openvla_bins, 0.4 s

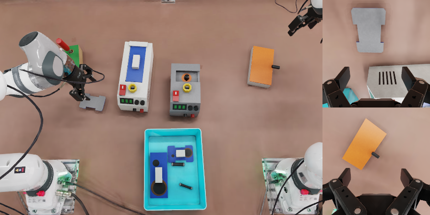R 554 -305 912, 1 32 95, 93 -36 11, 87. L -306 -76 1010, 31 39 87, 18 -92 35, 88. Camera 1054, -1 -32 -95

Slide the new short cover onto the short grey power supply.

128 128 128 128 128 128 255 112 148 151 128 136 127 255
